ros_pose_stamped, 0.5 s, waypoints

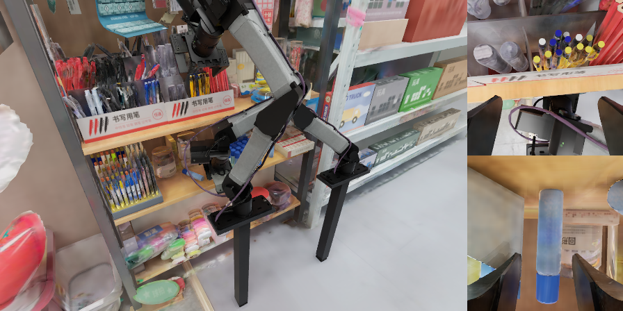R 258 220 66, 62 -10 -78, 11 99 -4, 47. L 190 270 423, 82 -3 -57, -2 -100 1, 87. Camera -519 521 604, 76 -39 -53, -46 -89 -1
right_pose: {position: {x: 0.2582, y: 0.2195, z: 0.0660}, orientation: {x: 0.046, y: 0.943, z: -0.038, w: 0.328}}
right_gripper: {position: 0.0467}
left_pose: {position: {x: 0.1905, y: 0.2696, z: 0.4228}, orientation: {x: 0.885, y: -0.007, z: 0.465, w: 0.012}}
left_gripper: {position: 0.0870}

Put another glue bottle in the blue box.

right_pose: {position: {x: 0.2606, y: 0.2228, z: 0.1017}, orientation: {x: 0.063, y: 0.931, z: -0.027, w: 0.357}}
right_gripper: {position: 0.0476}
left_pose: {position: {x: 0.1905, y: 0.2695, z: 0.4228}, orientation: {x: 0.885, y: -0.007, z: 0.465, w: 0.012}}
